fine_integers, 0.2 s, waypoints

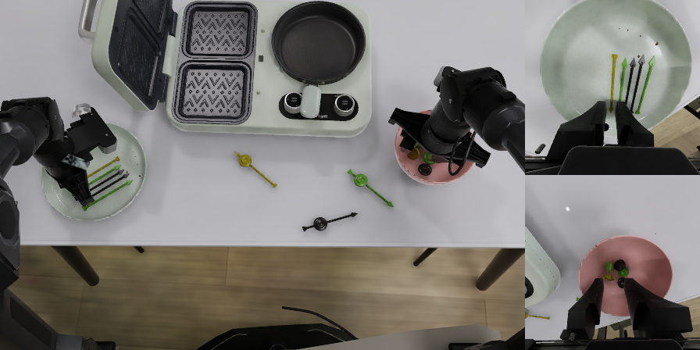R 333 -234 50, 7 1 -100, -46 -88 -4, 31. L 304 346 25, -5 6 -100, -84 -54 0, 11. Camera 2 -4 857, 34 4 -94, 0 -100 -4
33307,-23418,5045,-30199,7462,-946,3114,30405,34650,2507,-27310,14824,1075,1140

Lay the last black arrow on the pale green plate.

33309,-23532,7386,-30184,6858,-1038,3154,28867,33531,5296,-27230,14996,964,1030
